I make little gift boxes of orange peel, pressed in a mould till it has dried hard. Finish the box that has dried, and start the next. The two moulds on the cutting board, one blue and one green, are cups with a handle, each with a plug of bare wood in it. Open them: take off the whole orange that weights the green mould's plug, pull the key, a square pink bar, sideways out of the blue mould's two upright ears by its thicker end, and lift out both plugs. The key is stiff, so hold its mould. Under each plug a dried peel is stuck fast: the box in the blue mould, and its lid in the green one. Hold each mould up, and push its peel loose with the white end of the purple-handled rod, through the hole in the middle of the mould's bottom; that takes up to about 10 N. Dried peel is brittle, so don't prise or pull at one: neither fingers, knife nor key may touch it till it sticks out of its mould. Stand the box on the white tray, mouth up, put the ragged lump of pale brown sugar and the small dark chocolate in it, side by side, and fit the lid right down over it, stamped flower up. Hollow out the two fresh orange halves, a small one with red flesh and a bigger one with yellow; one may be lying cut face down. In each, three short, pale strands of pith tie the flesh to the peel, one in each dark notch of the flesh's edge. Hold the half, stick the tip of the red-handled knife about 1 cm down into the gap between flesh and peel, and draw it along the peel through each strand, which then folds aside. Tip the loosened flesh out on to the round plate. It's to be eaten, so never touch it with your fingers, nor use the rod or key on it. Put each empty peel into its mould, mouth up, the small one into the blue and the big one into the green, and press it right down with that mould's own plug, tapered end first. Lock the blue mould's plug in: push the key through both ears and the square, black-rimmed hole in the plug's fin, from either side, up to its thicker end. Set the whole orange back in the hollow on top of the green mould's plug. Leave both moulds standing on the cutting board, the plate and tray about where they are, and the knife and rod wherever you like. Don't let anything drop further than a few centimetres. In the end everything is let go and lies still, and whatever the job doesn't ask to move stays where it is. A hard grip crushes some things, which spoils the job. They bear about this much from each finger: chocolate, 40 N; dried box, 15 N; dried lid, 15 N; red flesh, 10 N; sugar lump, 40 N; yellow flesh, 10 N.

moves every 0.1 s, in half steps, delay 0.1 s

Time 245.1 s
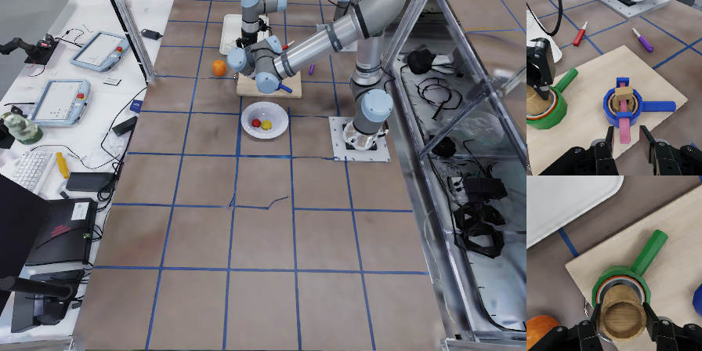C561 R492730542498600499587501450048 L515721504539574554581500442030

R500524500
R501522502
R501520502
R501520502
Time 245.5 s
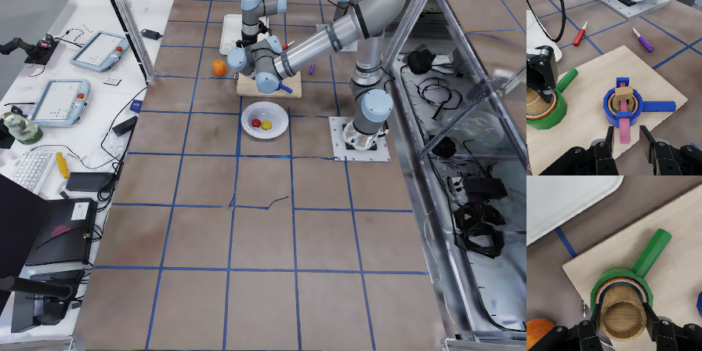C561 R492732542498600499587501450048 L515721504539574554581500442030

R501516502
R500512500
R500510500
R500508500
